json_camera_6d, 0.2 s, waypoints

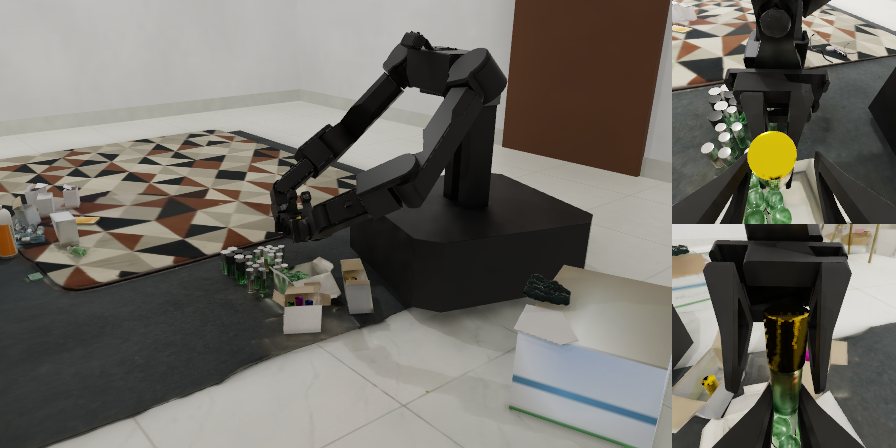R -108 39 1881, 34 54 -77, -94 13 -33, 17. L -100 18 1870, -32 4 95, 94 -14 32, 49. Camera 879, 0 -94 -34
{"right": {"position": [-0.108, 0.039, 1.881], "rotation": [0.081, -0.832, -0.549, -0.936, 0.125, -0.329], "gripper": 0.017}, "left": {"position": [-0.100, 0.018, 1.870], "rotation": [-0.147, -0.989, -0.005, 0.937, -0.141, 0.320], "gripper": 0.049}}

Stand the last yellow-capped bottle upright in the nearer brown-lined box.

{"right": {"position": [-0.109, 0.034, 1.889], "rotation": [0.105, -0.788, -0.607, -0.939, 0.123, -0.321], "gripper": 0.011}, "left": {"position": [-0.103, -0.003, 1.862], "rotation": [-0.161, -0.978, 0.137, 0.943, -0.111, 0.315], "gripper": 0.050}}
